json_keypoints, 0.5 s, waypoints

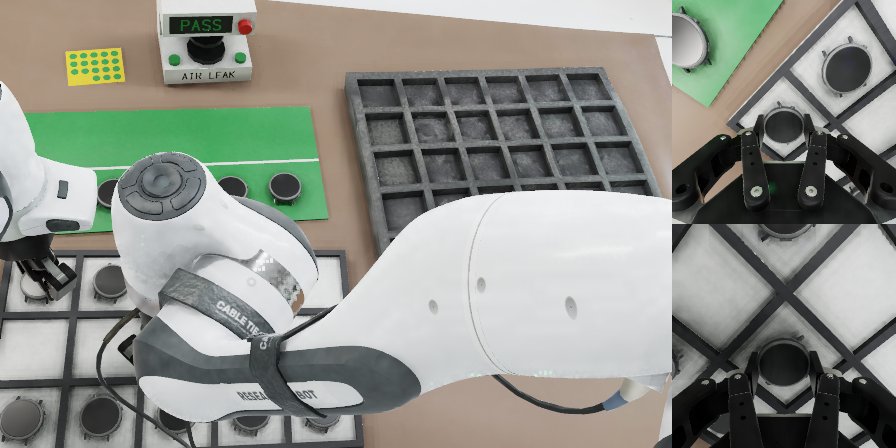R 327 51 29, 0 0 -100, 73 -69 0, 46. L 407 219 28, 0 0 -100, -68 -73 0, 46. Camera 3 -1 858, 51 -15 -85, -4 -99 15
{"right": {"points": [326.5, 50.7, 148.8, 302.7, 73.7, 28.8, 350.8, 28.4, 28.8]}, "left": {"points": [406.6, 219.2, 147.5, 384.5, 194.4, 27.6, 429.4, 242.7, 27.5]}}

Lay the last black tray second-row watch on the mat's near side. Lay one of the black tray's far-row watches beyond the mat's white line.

{"right": {"points": [325.8, 49.3, 184.0, 315.9, 58.3, 64.0, 335.0, 40.2, 63.9]}, "left": {"points": [406.4, 220.3, 169.3, 398.3, 210.6, 49.3, 415.7, 229.3, 49.3]}}
